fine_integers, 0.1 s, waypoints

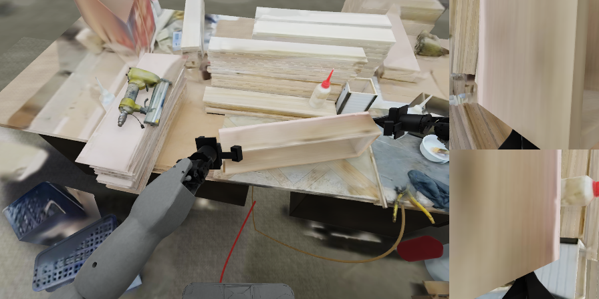R 680 -467 141, 60 55 -58, 63 13 77, 0. L 573 90 137, 78 -27 -57, -61 -13 -78, 0. Base. Camera 157 60 758, 54 1 -84, 1 -100 0
68045,-46690,14136,14388,21755,13010,0,57261,9033,13719,-17419,17499,-11637,0,0,0,0

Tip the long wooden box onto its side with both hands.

68392,-46225,13906,14300,21831,13208,0,57419,9048,13697,-17407,17458,-11701,0,0,0,0
